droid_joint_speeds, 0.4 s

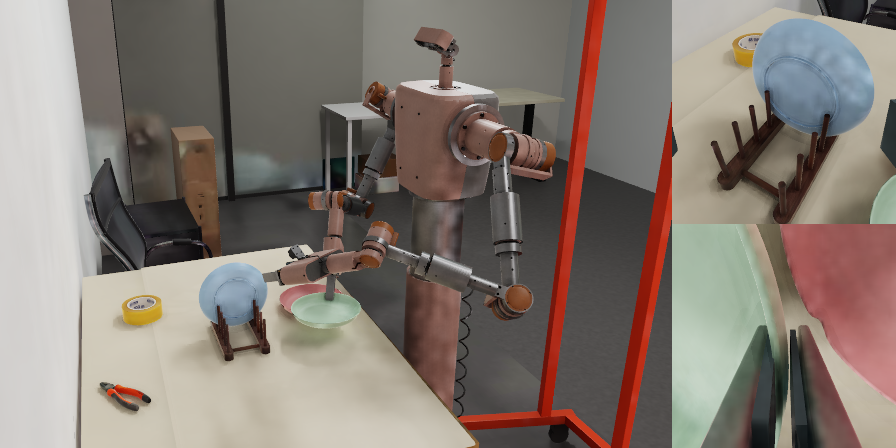R joints 121 -99 -129 -82 24 79 71, 383 84 70, 27 50 -82, -37 -73 -57, 4. L joints -105 -56 114 -111 -72 45 35, 573 251 247, 50 -78 -36, -84 -54 -1, 78. Camera 941 1677 908, -32 -88 -34, -94 34 0

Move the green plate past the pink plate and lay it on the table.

[0.20, -0.31, -0.30, 0.63, -0.04, -0.40, 0.20, 1.00, 0.00, 0.00, 0.00, 0.00, 0.00, 0.00, 0.00, 0.00]
